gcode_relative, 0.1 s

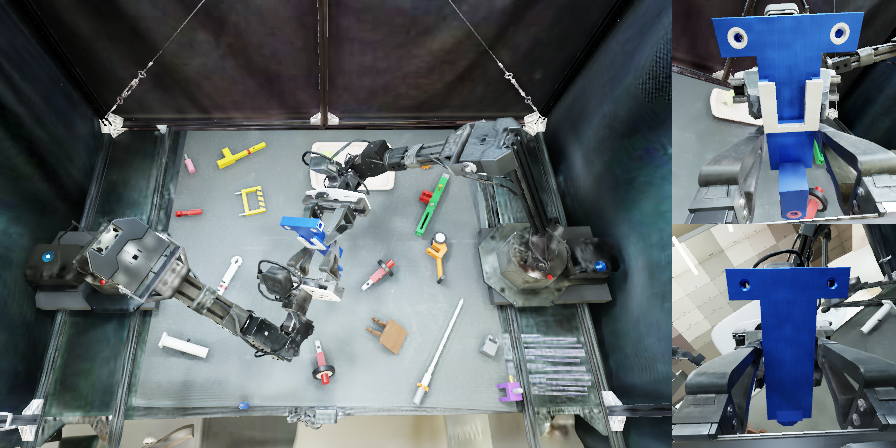R 4 17 194, -87 45 18, 31 81 -50, 44. L 3 1 168, 94 -33 4, -30 -81 50, 44. Camera -319 -5 974, 41 -2 -91, -2 -100 2

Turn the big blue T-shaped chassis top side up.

T1 G91 G1 X0.0 Y0.0 Z0.0 A-0.2 B-0.1 C0.0 S59.3
T2 G91 G1 X-0.2 Y-0.2 Z0.8 A0.0 B0.0 C0.0 S0.0
